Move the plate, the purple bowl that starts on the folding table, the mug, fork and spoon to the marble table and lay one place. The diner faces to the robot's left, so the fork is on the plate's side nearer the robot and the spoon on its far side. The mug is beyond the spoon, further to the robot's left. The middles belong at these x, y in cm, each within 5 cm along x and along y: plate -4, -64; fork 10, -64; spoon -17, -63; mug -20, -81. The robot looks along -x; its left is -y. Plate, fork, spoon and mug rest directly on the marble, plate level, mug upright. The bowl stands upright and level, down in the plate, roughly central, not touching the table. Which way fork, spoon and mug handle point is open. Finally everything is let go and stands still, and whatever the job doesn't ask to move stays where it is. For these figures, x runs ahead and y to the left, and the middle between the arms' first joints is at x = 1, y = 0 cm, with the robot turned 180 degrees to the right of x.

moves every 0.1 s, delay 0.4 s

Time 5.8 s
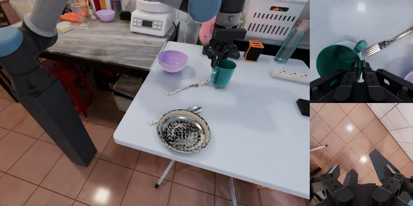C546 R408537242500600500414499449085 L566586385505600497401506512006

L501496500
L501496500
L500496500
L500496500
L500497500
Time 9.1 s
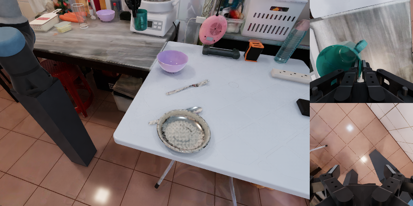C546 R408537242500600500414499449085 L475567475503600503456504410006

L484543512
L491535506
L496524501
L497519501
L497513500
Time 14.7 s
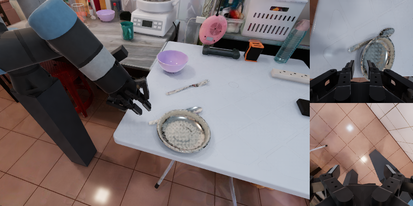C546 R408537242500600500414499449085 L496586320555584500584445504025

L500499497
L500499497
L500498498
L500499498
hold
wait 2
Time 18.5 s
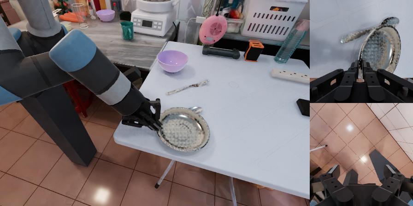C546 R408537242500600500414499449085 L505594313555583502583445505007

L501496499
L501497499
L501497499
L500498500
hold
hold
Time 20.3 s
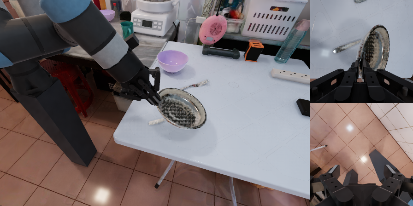C546 R408537242500600500414499449085 L504578327556583501583444506006

L491498579500500499494
L489498579
L484498578501500498494
L480498577
L474499575
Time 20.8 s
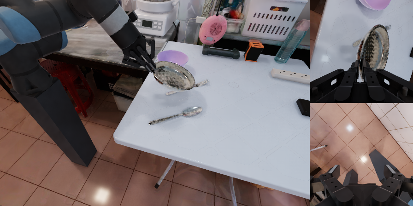C546 R408537242500600500414499449085 L501575363557582502582443505006

L471498573500500499494
L465498571
L461498569
L454498565500500499494
L451498561
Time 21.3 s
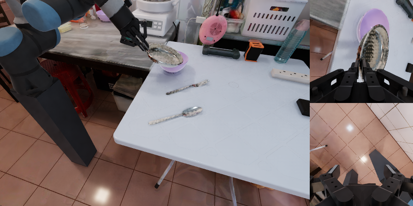C546 R408537242500600500414499449085 L493573397559581502581441505006

L445498557501500498494
L442498554
L436499549
L435498545500500499494
L431499540
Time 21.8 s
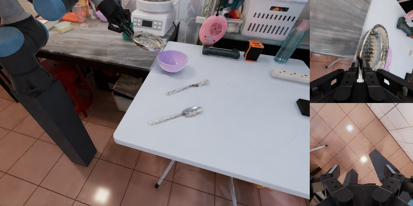C546 R408537242500600500414499449085 L474571427560580502580440505006

L430499536
L427499532500500499494
L427499530
L427501529
L427503529
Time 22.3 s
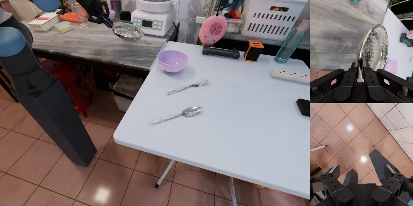C546 R408537242500600500414499449085 L446570449562578503578438504006

L429512529500500499494
L430520529
L440538525
L449549522
L467556514
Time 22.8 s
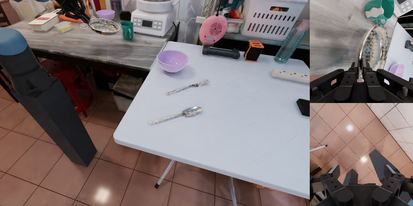C546 R408537242500600500414499449085 L413570463563578503577437504006

L479555508
L492542502
L496530500
L499518499
L499517498
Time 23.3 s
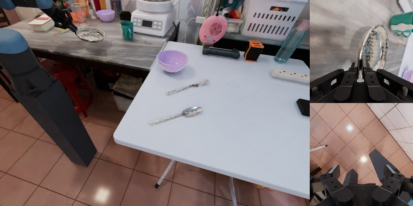C546 R408537242500600500414499449085 L390588473564577504577436504006

L499515498
L500514497
L500510497
L500508497
L499505498499500500516
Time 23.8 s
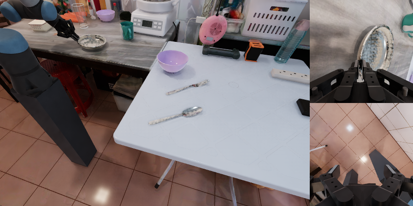C546 R408537242500600500414499449085 L389599474564577504577436503007

L499504498499500500516
L499503498499500500516
L500503498499500500507
L500503498
L500501498
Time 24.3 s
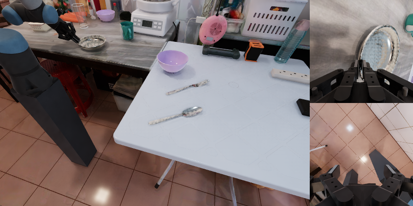C546 R408537242500600500414499449085 L389602474564577504577436503011

hold
hold
hold
hold
hold
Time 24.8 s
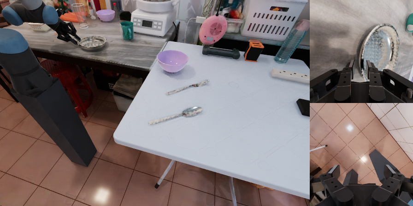C546 R408537242500600500414499449085 L388603473564577503577436504023

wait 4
L496495500
L492490500
L487479499
L485472497
L500469491
L517472486
L544478479500503502500
L557483475500505504500
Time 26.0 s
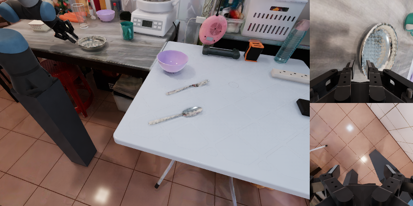C546 R408537242500600500414499449085 L385599472564577503577436504023

L569489471500508506507
L570491471500509506507
L572493471500510507507
L572493471500510507500
L572493472501511507500
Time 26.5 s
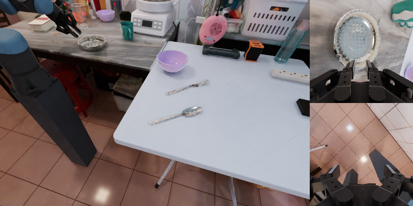C546 R408537242500600500414499449085 L399588464562579500579438501023

L572492472501511507500
L572491472502512508500
L573491472502511508500
L573492472502512508500
L573493472501511508500
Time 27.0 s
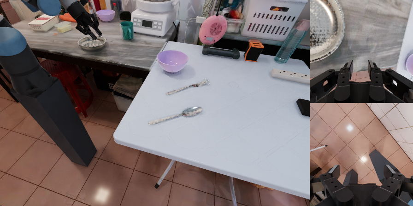C546 R408537242500600500414499449085 L431585450552585491584447488030

L573492471502511507500
L573492471502510507500
L573492471502509506500
L573493472502508506500
L565494475502507504500
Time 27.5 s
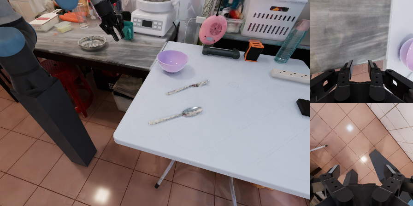C546 R408537242500600500414499449085 L463582437538591485587459472030

L557494478502505503500
L539496485501503502500
L528497489
L512499495
L506499497
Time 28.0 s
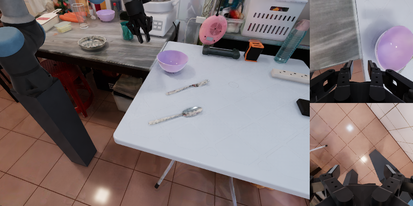C546 R408537242500600500414499449085 L494579425528595484586467460030

hold
hold
hold
L504504500
L506509501
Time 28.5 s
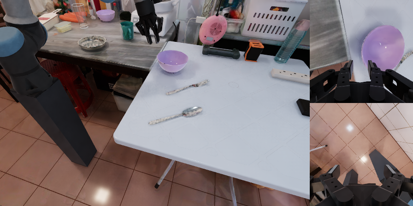C546 R408537242500600500414499449085 L503579421527595484585469458030

L511523501
L514532500
L513535498
L510532496
L506523496
L504518497
L501510499
L500508499
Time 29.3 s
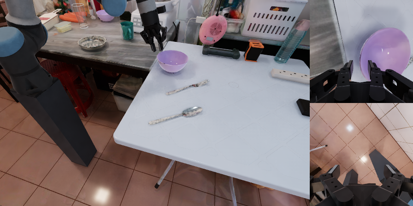C546 R408537242500600500414499449085 L508589421527595484585469458030

L500504499500500500470
L499503499500500500470
L499502500500500500471
L499502500500500500485
L499502500500500500495
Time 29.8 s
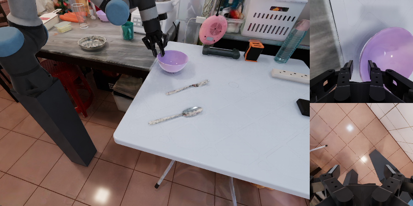C546 R408537242500600500414499449085 L509595420527595484585469458029

L499501500500500500495
L499501500500500500495
hold
hold
hold
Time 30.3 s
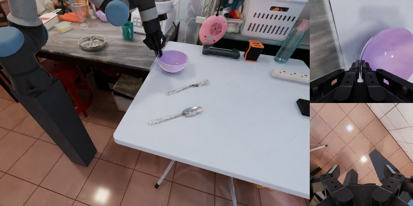C546 R408537242500600500414499449085 L509595420527595484585468458005

hold
L499497500
L499492500
L499481500
L501471500
L502467500
L503469500
L503479500
L503488500
L503494500
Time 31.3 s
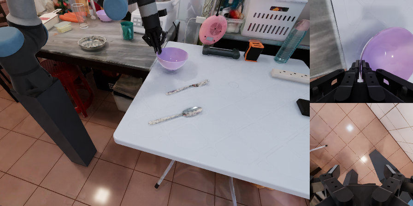C546 R408537242500600500414499449085 L508590420526595484585469458005

L503495500
L502495500
L502495500
L502496500
L501498500
hold
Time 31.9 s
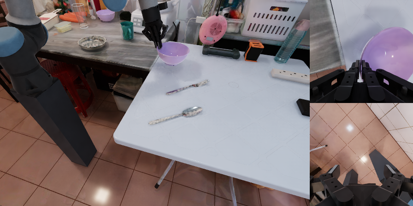C546 R408537242500600500414499449085 L509584420527595484585469458005

hold
hold
hold
L497494501
L494488502
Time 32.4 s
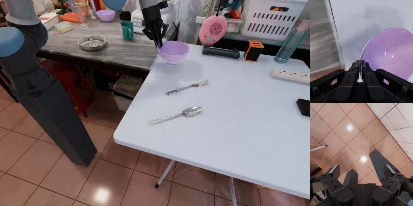C546 R408537242500600500414499449085 L509583420527595484585468458005

L475481507
L459479512
L438480518
L429483521500500501495
L422486525
L423486527501500501495
L424486529
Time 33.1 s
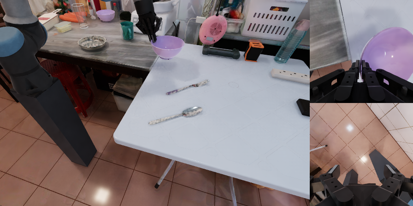C546 R408537242500600500414499449085 L499576422527595484585468458005

L425486530
L425486533500500501495
L426487535501500502495
L427487538
L429487539
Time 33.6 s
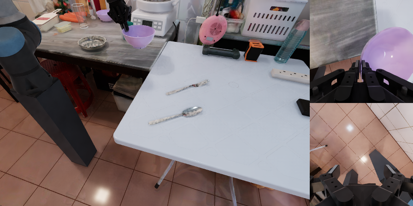C546 R408537242500600500414499449085 L466569434527595485585469457005

L430487541
L432486543500499501495
L433486546
L435485548501500501495
L442488545
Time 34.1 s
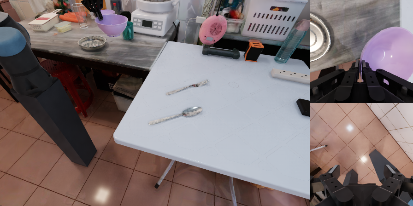C546 R408537242500600500414499449085 L434562450525596486585471457005

L448491542
L459510535
L465526529
L476553520
L481569515
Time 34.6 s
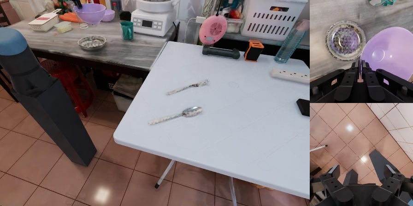C546 R408537242500600500414499449085 L405556471524596487586473456005

L489575508
L492569504
L496551500
L497539499
L498524499
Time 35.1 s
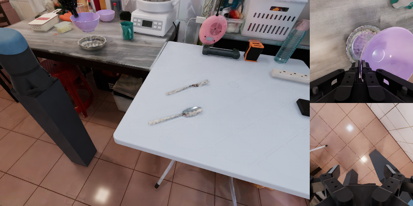C546 R408537242500600500414499449085 L393574482524596488586473456005

L498518499
L498511499
L498509499
L498506498500499501524
L498504498500499501524
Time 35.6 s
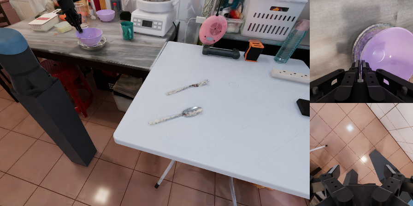C546 R408537242500600500414499449085 L392592483525596488586472456005

L498503498499500501524
L498503498499500500514
L498503499
L499502499
hold
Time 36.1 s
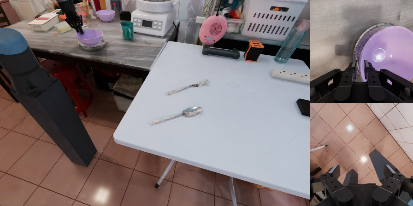C546 R408537242500600500414499449085 L392594483524596488586473457021

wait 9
L498493501
L496486502
L497473502
L499465501
L516465491501501500500
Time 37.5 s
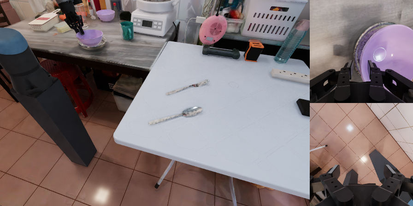C546 R408537242500600500414499449085 L392595482524596487586473457029

L531471482
L552482469501504501500
L561490464501506502500
L568498459501508502509
L568501459502508502509
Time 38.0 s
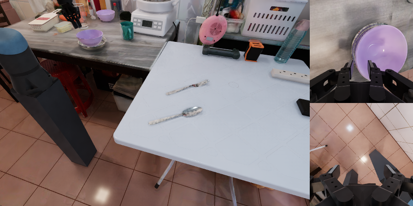C546 R408537242500600500414499449085 L393584481524596487586473457029

L567502458502508502509
L567503458502509503500
L567503459502510503500
L568503459502510503500
L568502460502511502500
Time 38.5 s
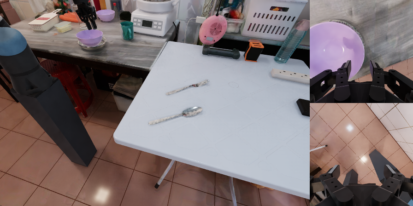C546 R408537242500600500414499449085 L421581464520597487582476448038

L569502459502511502500
L569502460503511502500
L570502459503511502500
L569502460503511502500
L569502459503512502500
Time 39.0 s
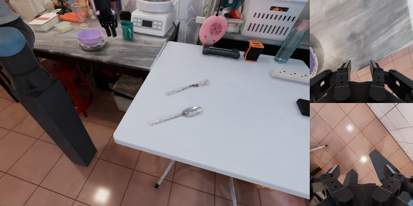C546 R408537242500600500414499449085 L451582445513598487574481435038

L569502459503512502500
L569502458503512502500
L569502459503511502500
L568502459503510502500
L569502459503510502500
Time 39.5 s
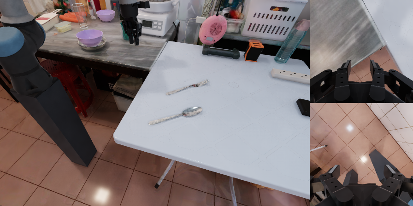C546 R408537242500600500414499449085 L481584427507599489562487422038

L569502458503510502500
L569503458503510502500
L568503458503509501500
L568503459503508501500
L568502458503507501500
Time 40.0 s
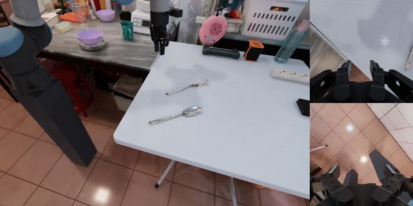C546 R408537242500600500414499449085 L512585408502600493548492413038

L562502462502506501500
L554502466501505500500
L537502477501503500500
L526501484
L511501492
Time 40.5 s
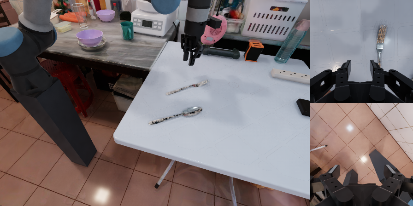C546 R408537242500600500414499449085 L542587390499600497537497407038

L506500495
hold
L501499499
hold
hold
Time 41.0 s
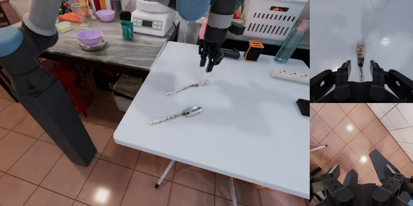C546 R408537242500600500414499449085 L556588382499600498534498406038

L501503499
L502507500
L504518501
L505527502500501500500
L503534502
L501536502
L499530502
L499524502
L499516502
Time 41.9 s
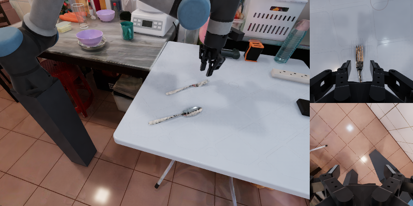C546 R408537242500600500414499449085 L557594382500600498533498406038

L499513502
L499509502
L498507502
L498505502
L498503502
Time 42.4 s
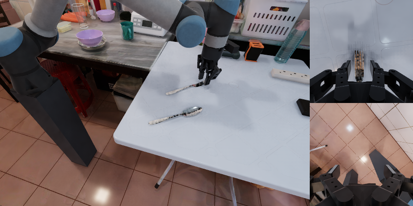C546 R408537242500600500414499449085 L558604382500600498533498406038

L499502502500500500462
L499502502500500500462
L499502501500500500463
L499501501500500500477
L500501501500500500481
